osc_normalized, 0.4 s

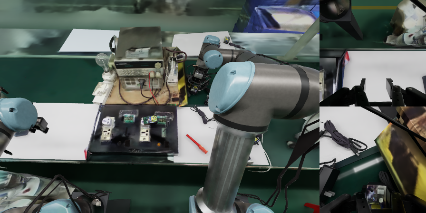R 642 -204 27, -26 13 -96, 42 91 1, 42. L 290 488 207, 0 1 -100, 1 100 1, 46. Camera 73 -3 755, 53 1 -85, 2 -100 0

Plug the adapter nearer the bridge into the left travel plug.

[-0.033, 0.022, 0.297, -0.008, -0.009, -0.024, 0.97, 0.000, 0.000, 0.000, 0.000, 0.000, 0.000, -0.02]
